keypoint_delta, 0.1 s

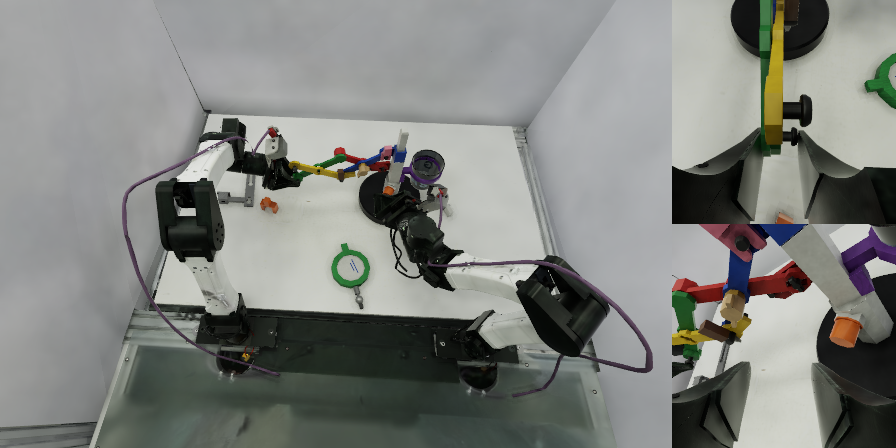R 132 761 478, -20 11 97, 75 65 8, 52. L -109 768 551, 94 34 8, 8 1 -100, 27. Camera 930, 0 88 47, 100 0 0

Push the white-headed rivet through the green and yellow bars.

R528499499501509495479478500 L500500500498499526502500473
